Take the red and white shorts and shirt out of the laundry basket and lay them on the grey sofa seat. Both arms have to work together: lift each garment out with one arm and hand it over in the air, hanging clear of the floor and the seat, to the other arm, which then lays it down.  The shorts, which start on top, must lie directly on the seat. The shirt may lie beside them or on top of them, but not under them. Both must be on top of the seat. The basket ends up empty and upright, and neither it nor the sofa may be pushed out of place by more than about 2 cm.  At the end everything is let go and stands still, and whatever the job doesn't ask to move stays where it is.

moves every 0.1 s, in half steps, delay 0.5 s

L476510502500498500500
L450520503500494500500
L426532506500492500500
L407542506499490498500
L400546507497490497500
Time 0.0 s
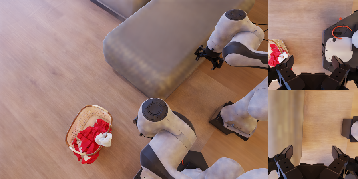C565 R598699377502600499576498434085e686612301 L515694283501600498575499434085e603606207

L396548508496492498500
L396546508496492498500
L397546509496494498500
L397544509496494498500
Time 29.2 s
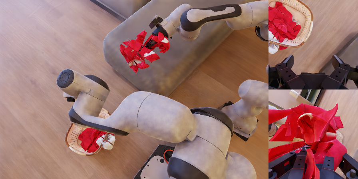C565 R509683388426534442494583555013e668648396 L452711332510598516499484599085e543612261

R504516578500504479490 L455500473495472515500
R506514590499504477490 L454502468492470515500
R504512573500504479490 L457498474493476514500
R506510577500504479490 L455500473493476514500
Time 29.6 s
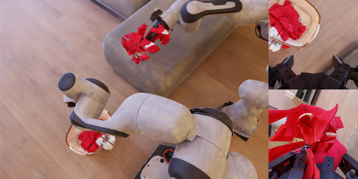C565 R511683400427537443500584554013e668647395 L450714328507599514486487598085e543612261

R507510581502506477490 L452502472495474515500
R509510593500506476490 L449506468492470515500
R507508576501504480490 L452502475493478514500
R508512580501504480490 L448508473492474515500
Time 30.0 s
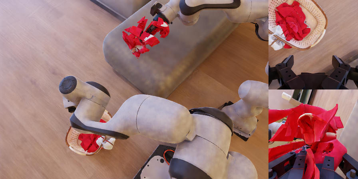C565 R512683411428539443504585553013e665648396 L448716324505599511472491596085e543612261

R508516583500504479490 L444512469490468516500
R507516573500504479490 L444512472490470516500
R505528570500506482490 L442518466489464515500
R505540564498504483490e462530511 L436522460487460516500
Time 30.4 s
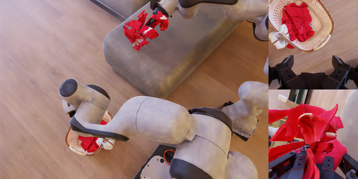C565 R512684421429542443509585551013e661649397 L447718320504600509461493592085e543612261

R504560547498504486490e473538515 L433528452487454516500
R503574534497502490490 L432532448486452517500
R501584520496502493490 L430536447485450516500
R502584511498502494490 L429540445485450516500
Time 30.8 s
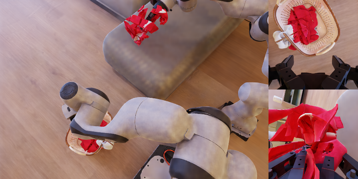C565 R514685431431546444515585551013e656651398 L445721315502600505447497585085e543613262

R499558508 L430546449485454516500
R498534510 L431546456487462516500
R498518510 L433542465487470516500
R499512511505502496490 L438528480492478515500
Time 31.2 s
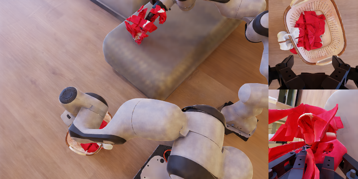C565 R514694437432549445520584550013e653655399 L441728307500600498426501567085e540615264

R500510513505502496540 L443522491495488515500
R500510513505502496540 L444516503496494514500
R502508511505502496540 L448514507498498513500
R501506507503502497540 L448512510499500514500
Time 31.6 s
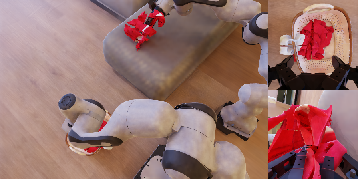C565 R514700437433547443519585548013e652659401 L438735299500600493414504551085e538618267

R500502503502502499540 L448512510500502513500
R500500500502502499540 L449512512500502513500
R500500500499500498532 L452512512500502513500
R502500499499500498523 L452510512500502513500
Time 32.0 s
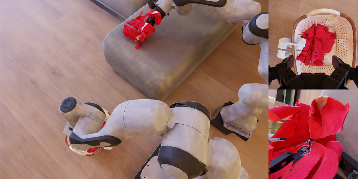C565 R514701438433549444520585549027e652659401 L437741296500599489410505544085e536621269

R502500499499500498515 L454506514502502511500
R502498499499500498507 L454500514502502511500
L454494514502502511500
L452492515502504511500
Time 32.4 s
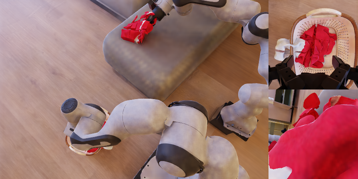C565 R514702439432549445521584550065e652659401 L437744296500599488410505543085e535622270

L452490515502504511500
L454490514502504511500
L459494511502502509500
L473498505
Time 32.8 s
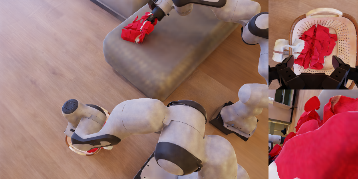C565 R514702439433549445521584550080e652659401 L437746295500599488410505542085e535623271

L483500499
L490502495
L496500495
hold
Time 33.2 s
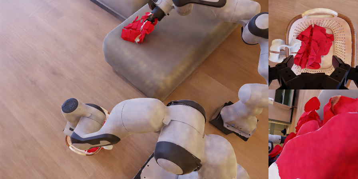C565 R514702439432549445521584550080e652659401 L433745297496599489410501543085e534624272

L504498499
L504498499
L506498500
L506498500
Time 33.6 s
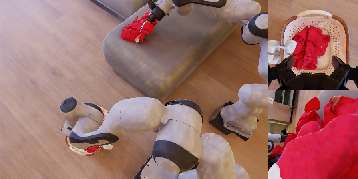C565 R514702439433549445521584550080e652659401 L430745297494599489410500543085e533625272

L506498500
L506498500
L506498500
L506498500
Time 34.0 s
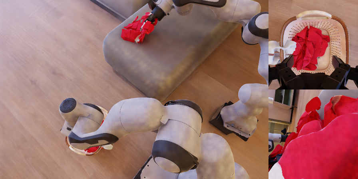C565 R514702439433550445521584550080e652659401 L430745297494599489410500543085e533625272

R521484516500500500504 L498522494493504504500
R540468531 L490548488487508506500
R541466533 L488552486485508507500
R552456539 L480570480481510508500
R558450540 L474580475478510511500
R561442543 L467586473475512514500
R547452531 L469568479479510513500
R545444530 L470570484482508510500
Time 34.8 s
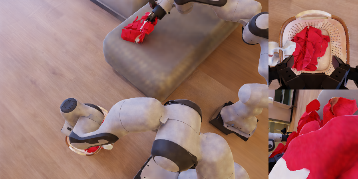C565 R516700441433550445522584550085e652658401 L430747297494599488411500545085e533627273

R545440530497500505500 L469572485484506512500
R548432535497500505500 L466580482484506512500
R539444527497500505500 L470564486487504509500
R536446524497500505500 L473574487488502508500
